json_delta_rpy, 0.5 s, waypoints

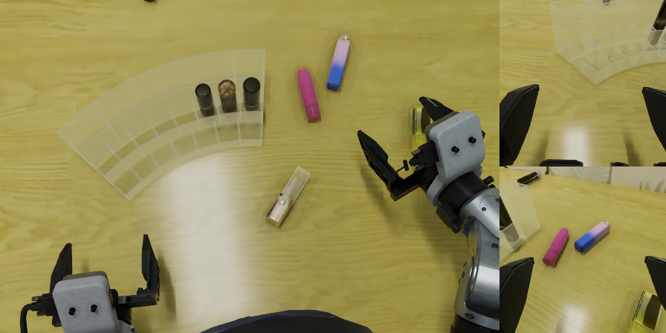R 302 -195 92, 89 31 -32, 31 -95 -5, 82. L 222 157 76, 93 -9 -34, -9 -100 1, 82. Camera 119 14 708, 25 -5 -97, -19 -98 0

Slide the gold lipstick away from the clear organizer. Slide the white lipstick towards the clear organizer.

{"right": {"position": {"x": 7.6, "y": -18.3, "z": -9.1}, "rotation": {"roll": 6.5, "pitch": 2.4, "yaw": -10.4}, "grip": 0.80}, "left": {"position": {"x": 14.7, "y": -26.1, "z": 1.3}, "rotation": {"roll": -3.7, "pitch": 4.1, "yaw": -11.3}, "grip": 0.86}}
